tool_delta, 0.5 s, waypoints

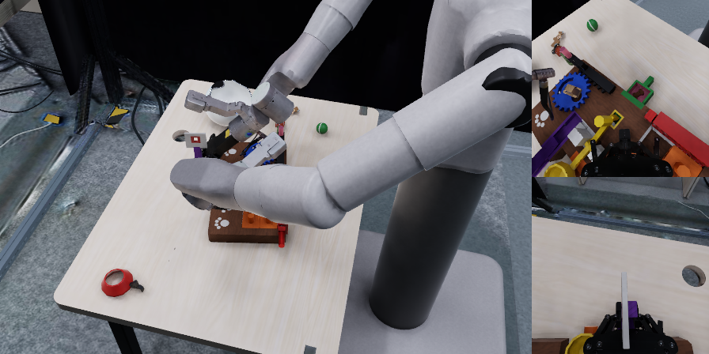R -162 929 945, -70 71 2, 3 0 100, 16. L -11 941 849, 41 71 57, 65 21 -73, 0. Camera 984, 0 72 69, 100 0 0

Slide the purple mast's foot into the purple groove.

R496500499500504500484 L498503501499499500500
